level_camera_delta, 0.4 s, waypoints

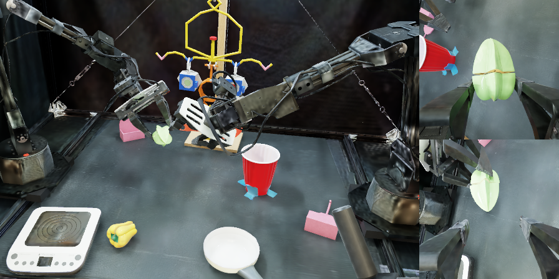R -48 437 834, -56 56 61, 78 61 15, 61. L -111 474 914, 53 65 -54, -83 52 -19, 45. Camera 618, 2 47 88, 100 -4 0

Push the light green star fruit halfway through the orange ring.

R498496501500501501501 L514492496500504496496
